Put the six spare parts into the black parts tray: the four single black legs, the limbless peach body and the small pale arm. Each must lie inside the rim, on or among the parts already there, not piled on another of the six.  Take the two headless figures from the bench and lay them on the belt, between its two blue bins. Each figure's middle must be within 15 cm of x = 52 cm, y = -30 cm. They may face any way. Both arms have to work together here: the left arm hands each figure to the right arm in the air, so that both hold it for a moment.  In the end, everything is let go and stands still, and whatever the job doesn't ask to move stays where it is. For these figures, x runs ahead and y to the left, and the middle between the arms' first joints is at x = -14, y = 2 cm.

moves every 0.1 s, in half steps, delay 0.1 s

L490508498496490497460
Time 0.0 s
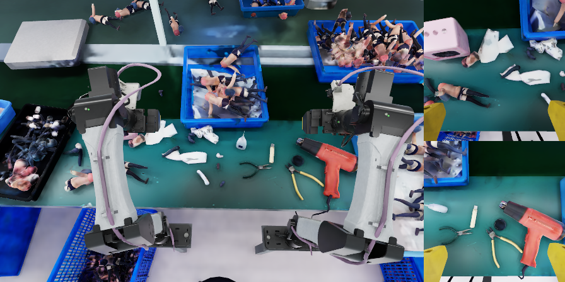C562 R585645346505586551600494501094 L449648341497585552600503500094

L480516498495478495460
L456538494487458491465
L436558492480442486485
L412576489472426484492
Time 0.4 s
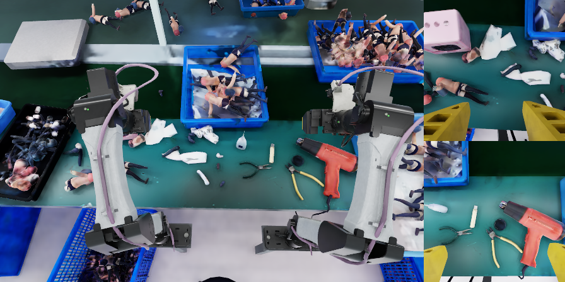C562 R585645346505586551600494501094 L447650341495587548599500511044

L402586489471418482500
L397592486469412482500
L398594482471410482500
L396594482471412484500
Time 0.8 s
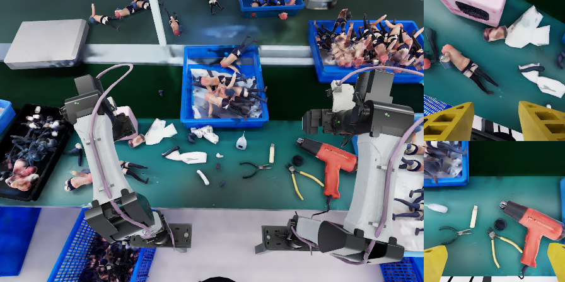C562 R585645346505586551600494501094 L432664340488595528587496550041

L396596480468412486500
L399594484470420488500
L403592487474426489500
L423576489481444494500
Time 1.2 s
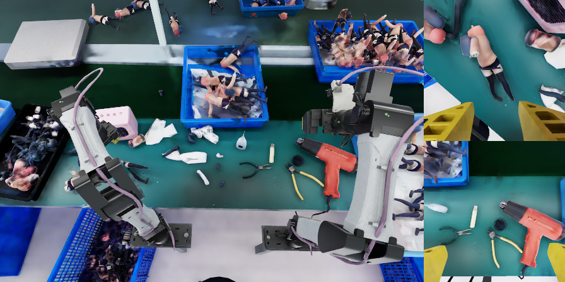C562 R585645346505586551600494501094 L417680339491599505558501581041

L438560492486458497500
L464538495492474500500
L481528492492484500500
L489516492494490501500
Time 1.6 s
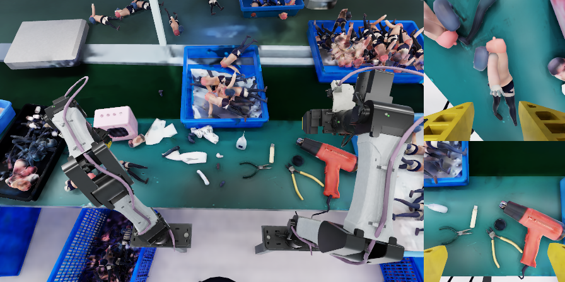C562 R585645346505586551600494501094 L408690340494600497541505591041

L494512489494494501500
L496510487492494500500
L499510485492496498500
L499510485492496498500
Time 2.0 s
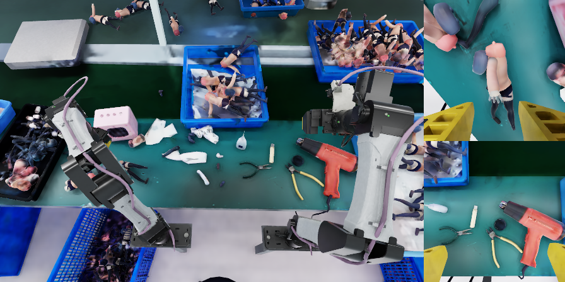C562 R585645346505586551600494501094 L407691340493600498540505592041

L499510485492496498500
L501510486492496498500
L500506488494498499500
L502502492
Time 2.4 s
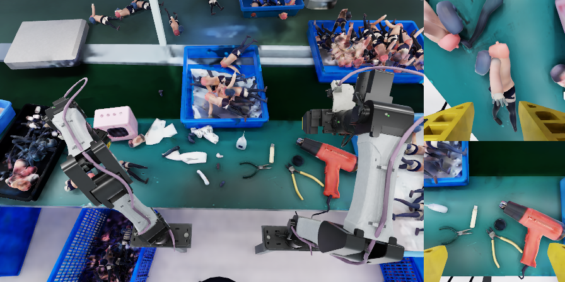C562 R585645346505586551600494501094 L407692339493600495539507592041

L503500494
L503500496
L503500496
hold
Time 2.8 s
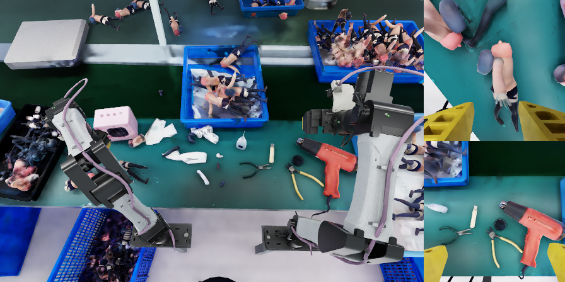C562 R585645346505586551600494501094 L407692339493600494538508592041

hold
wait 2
L497512506502500502500
L492524511506498503500
L492538511506498503500
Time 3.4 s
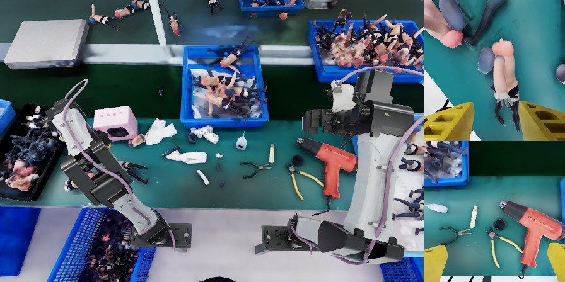C562 R585645346505586551600494501094 L407693338494600493538509592041

L489544514505498505500
L491544513506498503500
L491542513506498503500
L491530513506498503500
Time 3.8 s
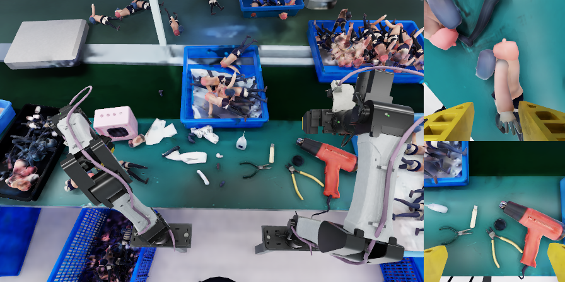C562 R585645346505586551600494501094 L408700337495600492538509592041

L491520515506498503500
L489510514506498503500
L491506513506498503500
L494504511
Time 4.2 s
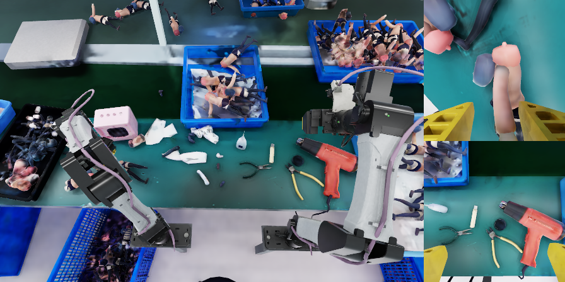C562 R585645346505586551600494501094 L408703337495600492537509592040

L494502509
L494502509
L496502509
L496502507
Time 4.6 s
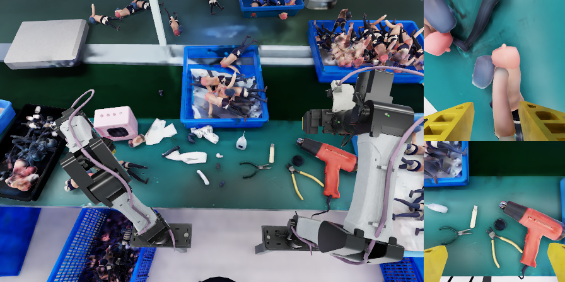C562 R585645346505586551600494501094 L407703338494600493537509592040

L499502506
L499500504
hold
hold
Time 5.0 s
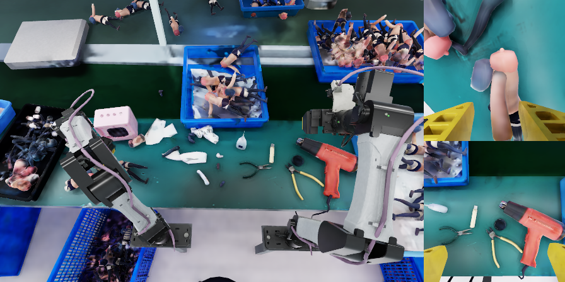C562 R585645346505586551600494501094 L407704338493600494537508593040

hold
R500500500500500500492 L502500502500502500460
R500500500500500500492 L502500502500502500460
R500500500500500500495 L502500500500502500483
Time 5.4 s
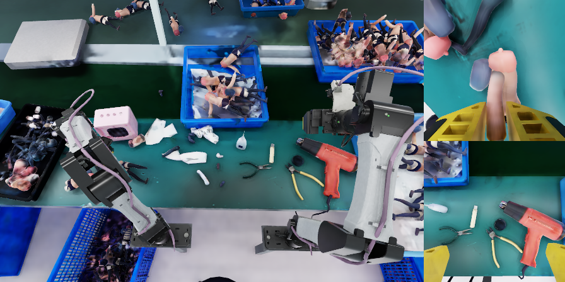C562 R585645346505586551600494501089 L407704338493600494537508593015

L502500502500502500488
L502500502500500500488
L502500502500500500488
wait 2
R502498502502498498500 L503500496498500498490
R501498504 L506500491496500497490
R492496509507488493500 L508484491495496495490
R483496513511478486500 L512470490495494495490
R456500516519458477500 L530438502502488498490
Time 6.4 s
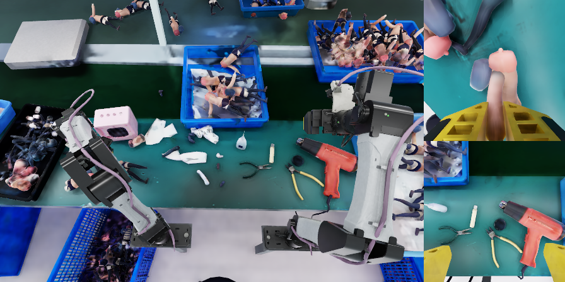C562 R584646346505586551600493503087 L407703338494600493536509593012

R432500515528442471500 L546410517511482506490
R406502512536426464500 L593400526521482508490
R394502512542418461500 L633394530527484509490
R385502516548412461500 L661406523530486504490
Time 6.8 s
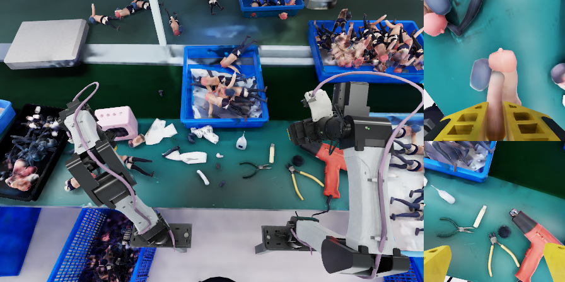C562 R571650345497582557593481532087 L415695342492600497531506595012

R384502522552412461500 L670424517527486497490
R379498525558414463500 L664438516524484490490
R373494526562414463500 L659438519527484487490
R367492523568418466500 L657436521526486483490
